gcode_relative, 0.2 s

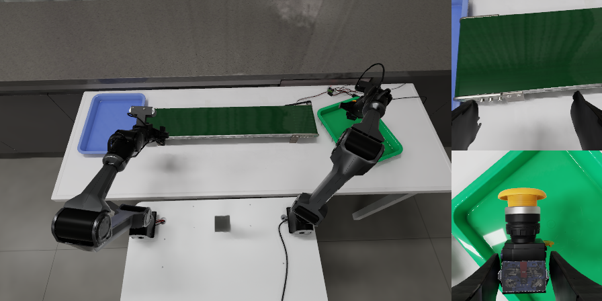R 374 -528 134, 37 -15 -92, -34 -94 2, 37. L 292 239 181, 62 -5 -79, -9 -100 -1, 69. Camera -189 -20 946, 46 0 -89, -3 -100 -1

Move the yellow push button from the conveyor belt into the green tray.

T1 G91 G1 X-0.3 Y-23.2 Z-37.6 A0.4 B0.4 C0.0 S0.0
T2 G91 G1 X0.0 Y0.0 Z0.0 A0.0 B0.0 C0.0 S70.3
